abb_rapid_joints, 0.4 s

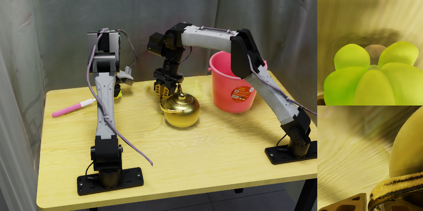R joints 46 140 133 -79 -20 87, 297 83 85, -21 30 -93, -66 -75 -9, 11. L joints -8 133 110 -71 -8 64, 429 277 24, -7 15 -99, -95 -31 2, 43. Camera -731 306 852, 78 -16 -61, -20 -98 0
T_ROB_R: MoveAbsJ [46.2,140.0,133.0,-79.1,-20.4,87.5], vmax, fine, tool0;
T_ROB_R: g_MoveTo 10.5;
T_ROB_L: MoveAbsJ [-7.6,133.5,109.7,-71.4,-7.6,64.5], vmax, fine, tool0;
T_ROB_L: g_MoveTo 42.9;

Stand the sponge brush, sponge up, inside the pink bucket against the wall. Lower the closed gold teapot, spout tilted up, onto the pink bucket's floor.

T_ROB_R: MoveAbsJ [46.5,138.7,130.4,-77.1,-19.4,87.7], vmax, fine, tool0;
T_ROB_R: g_MoveTo 8.2;
T_ROB_L: MoveAbsJ [-7.6,132.7,114.8,-77.4,-7.7,64.3], vmax, fine, tool0;
T_ROB_L: g_MoveTo 0.0;
